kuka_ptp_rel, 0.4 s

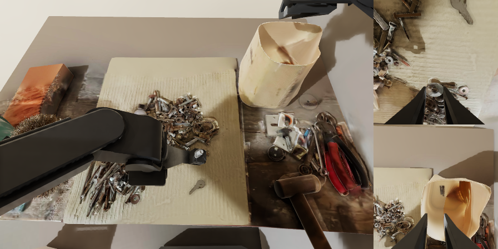R joints -82 7 72 -45 -69 -35 70, 698 -86 265, 44 1 -90, 2 -100 0, 22. L joints 75 -33 -103 78 62 -38 -62, 455 177 60, 0 4 -100, -100 -1 -1, 24. Camera 355 109 507, 42 -2 -91, 0 -100 1

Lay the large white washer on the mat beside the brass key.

R: GRIP(22.8)
L: PTP_REL {A1 -4.62, A2 -2.21, A3 1.92, A4 10.19, A5 1.59, A6 16.06, A7 -4.71}
L: GRIP(21.0)
